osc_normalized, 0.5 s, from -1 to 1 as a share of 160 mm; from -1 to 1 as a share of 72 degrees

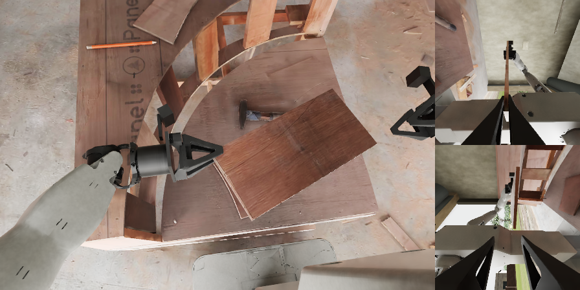R 357 -192 103, -19 98 0, 0 0 -100, 49. L 353 177 75, 2 -100 3, 2 3 100, 8. Camera 163 240 618, 35 -11 -93, -13 -99 7

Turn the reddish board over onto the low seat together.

[0.014, -0.001, 0.012, 0.000, 0.000, 0.000, -0.12, 0.000, -0.006, -0.001, -0.003, -0.001, -0.006, 1.00]
